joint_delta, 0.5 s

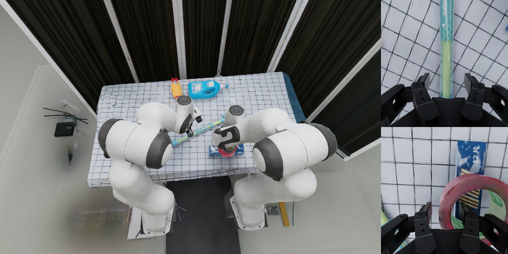R joints 7 -7 6 -166 3 159 56, 336 -172 87, -1 0 -100, -100 0 1, 44. L joints -21 4 -4 -149 1 153 -4, 401 65 101, 0 0 -100, -91 -41 0, 55. Camera -143 45 1187, 47 0 -88, -5 -100 -2

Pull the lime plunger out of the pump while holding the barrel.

R501441500503508439494502 L501500499500501499499501
